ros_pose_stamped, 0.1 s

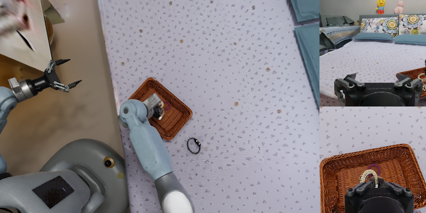R 557 -32 84, 35 -12 -93, -18 -98 6, 8. L 419 325 248, 92 -27 -29, -29 -96 0, 104. Camera 453 -126 1166, 10 9 -99, 68 -73 0
right_pose: {position: {x: 0.5574, y: -0.0315, z: 0.0841}, orientation: {x: 0.978, y: -0.084, z: 0.183, w: 0.045}}
right_gripper: {position: 0.0076}
left_pose: {position: {x: 0.4189, y: 0.3247, z: 0.2479}, orientation: {x: 0.794, y: -0.118, z: 0.590, w: 0.085}}
left_gripper: {position: 0.1036}

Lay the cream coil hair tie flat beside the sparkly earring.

right_pose: {position: {x: 0.5627, y: -0.0126, z: 0.0774}, orientation: {x: 0.975, y: -0.088, z: 0.201, w: -0.025}}
right_gripper: {position: 0.0018}
